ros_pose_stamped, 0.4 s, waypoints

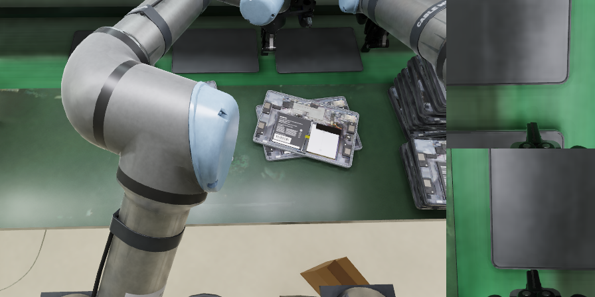R 703 -436 52, 0 0 -100, 100 1 0, 0. L 700 -144 48, 0 0 -100, -100 -1 0, 0. Camera 80 -4 747, 41 -2 -91, -2 -100 1
right_pose: {position: {x: 0.7035, y: -0.4360, z: 0.0522}, orientation: {x: -0.705, y: -0.710, z: 0.000, w: 0.001}}
right_gripper: {position: 0.0000}
left_pose: {position: {x: 0.6995, y: -0.1438, z: 0.0479}, orientation: {x: -0.712, y: 0.702, z: 0.001, w: 0.000}}
left_gripper: {position: 0.0000}

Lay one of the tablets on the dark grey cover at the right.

right_pose: {position: {x: 0.5519, y: -0.3866, z: 0.0620}, orientation: {x: -0.729, y: -0.685, z: -0.001, w: 0.000}}
left_pose: {position: {x: 0.5694, y: -0.0967, z: 0.0588}, orientation: {x: -0.686, y: 0.728, z: 0.001, w: 0.001}}
left_gripper: {position: 0.0002}
